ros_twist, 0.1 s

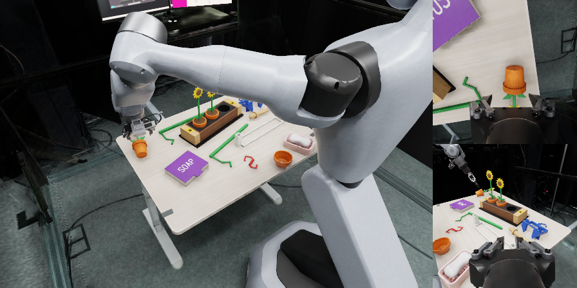R 388 -333 210, 53 72 -45, 80 -59 0, 23. L 625 406 100, 44 -11 -89, 22 98 -1, 77. Camera -252 611 825, 62 -41 -67, -56 -83 -1

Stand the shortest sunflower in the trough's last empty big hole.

right_twist: {linear: {x: 0.000, y: 0.000, z: 0.000}, angular: {x: 0.00, y: 0.00, z: 0.00}}
right_gripper: {position: 0.024}
left_twist: {linear: {x: 0.013, y: 0.025, z: -0.002}, angular: {x: 0.02, y: 0.05, z: -0.05}}
left_gripper: {position: 0.078}
